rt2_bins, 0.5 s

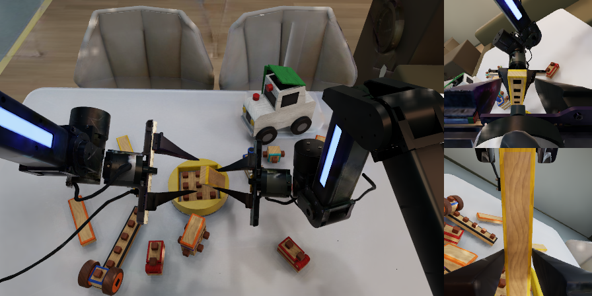R 388 -9 145, 24 96 -11, 85 -16 51, 31. L 342 42 234, 2 -95 -33, -85 15 -50, 51. Camera 5 27 702, 64 -7 -76, -11 -99 0

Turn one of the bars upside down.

0 128 128 128 128 128 128 255 128 118 124 128 127 128 98
